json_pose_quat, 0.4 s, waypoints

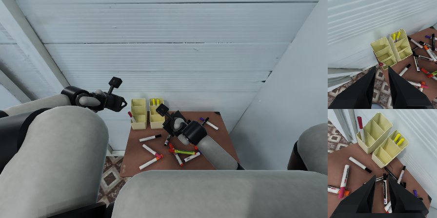R 456 42 154, 63 38 -68, 70 -65 30, 30. L 520 267 225, 64 -30 -71, -43 -90 0, 29. Base. Camera 63 58 654, 70 0 -72, 0 -100 0
{"right": {"position": [0.456, 0.042, 0.154], "rotation": [0.024, -0.814, -0.420, -0.401], "gripper": 0.030}, "left": {"position": [0.520, 0.267, 0.225], "rotation": [0.085, 0.902, -0.203, 0.373], "gripper": 0.029}, "base": [0.000, 0.000, 0.000]}

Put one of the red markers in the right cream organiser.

{"right": {"position": [0.353, 0.019, 0.105], "rotation": [-0.029, -0.757, -0.596, -0.267], "gripper": 0.031}, "left": {"rotation": [0.084, 0.902, -0.202, 0.373], "gripper": 0.030}}
